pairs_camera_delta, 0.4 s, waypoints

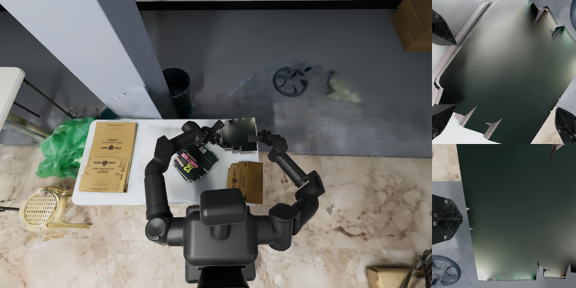R 304 -71 1356, -8 -15 99, 2 -99 -15, 0. L 53 -16 1350, 56 19 80, 50 70 -51, 82. Camera 1314, 0 -33 -94

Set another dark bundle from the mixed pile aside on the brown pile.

R: position x=+8 y=-11 z=-30 rotation rx=-0.1 ry=+1.4 rz=-0.5 | L: position x=-7 y=-12 z=-30 rotation rx=+0.0 ry=-1.3 rz=+0.3 grip=-1
